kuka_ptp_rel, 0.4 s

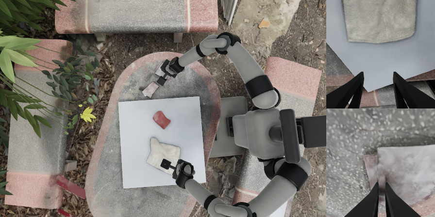R joints -59 61 -88 -82 38 35 -29, 349 -385 28, 0 0 -100, 76 -65 0, 8. L joints -99 31 -117 -90 121 42 10, 349 165 157, 0 1 -100, -47 -88 -1, 41. Camera 419 -88 1390, -1 -6 -100, -100 9 0

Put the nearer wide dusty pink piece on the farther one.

R: PTP_REL {A1 -2.75, A2 2.32, A3 -1.12, A4 -4.68, A5 1.10, A6 2.30, A7 0.05}
R: GRIP(46.1)
L: GRIP(41.9)
